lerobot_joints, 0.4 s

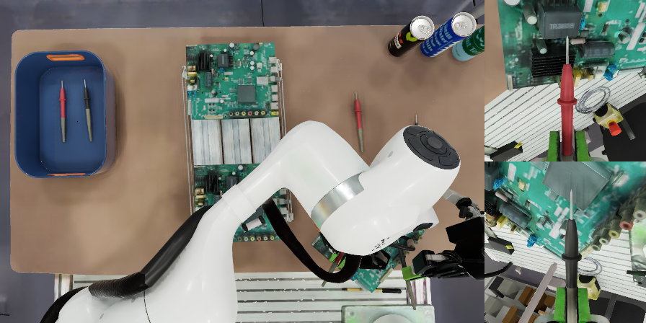R joints 1 -26 -9 -148 23 89 -2, 258 -335 164, -43 50 -75, -29 -86 -41, 10. L joints -45 54 -22 -39 -11 69 -26, 292 -190 175, -57 9 -82, -53 -80 28, 11. Camera 455 0 846, 4 -1 -100, -1 -100 1
{"right_j1.pos": 0.8, "right_j2.pos": -26.2, "right_j3.pos": -9.3, "right_j4.pos": -147.7, "right_j5.pos": 23.1, "right_j6.pos": 89.1, "right_j7.pos": -2.3, "right_grip.pos": 12, "left_j1.pos": -44.7, "left_j2.pos": 53.9, "left_j3.pos": -22.1, "left_j4.pos": -39.5, "left_j5.pos": -10.8, "left_j6.pos": 69.2, "left_j7.pos": -25.8, "left_grip.pos": 13}

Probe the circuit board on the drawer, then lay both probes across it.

{"right_j1.pos": 0.8, "right_j2.pos": -25.6, "right_j3.pos": -9.3, "right_j4.pos": -148.5, "right_j5.pos": 23.2, "right_j6.pos": 90.3, "right_j7.pos": -2.9, "right_grip.pos": 0, "left_j1.pos": -44.1, "left_j2.pos": 52.9, "left_j3.pos": -22.3, "left_j4.pos": -42.6, "left_j5.pos": -10.6, "left_j6.pos": 71.3, "left_j7.pos": -25.2, "left_grip.pos": 0}
